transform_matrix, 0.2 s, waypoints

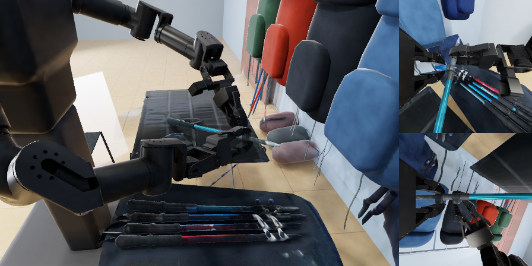R 586 -58 201, 85 53 -2, -16 30 94, 29. L 580 7 194, 33 -69 -65, -38 53 -76, 18. Camera 384 -659 627, 7 83 -56, 100 -8 0
right matrix: -0.501 -0.160 0.850 0.586 0.797 0.297 0.526 -0.058 -0.336 0.942 -0.022 0.201; gripper: 0.029
left matrix: -0.863 -0.378 0.335 0.580 -0.498 0.530 -0.687 0.007 0.082 -0.759 -0.645 0.194; gripper: 0.018

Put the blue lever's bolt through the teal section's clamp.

right matrix: -0.500 -0.162 0.851 0.586 0.798 0.296 0.525 -0.058 -0.337 0.941 -0.019 0.201; gripper: 0.046
left matrix: -0.863 -0.379 0.335 0.580 -0.499 0.529 -0.687 0.007 0.083 -0.760 -0.645 0.195; gripper: 0.000
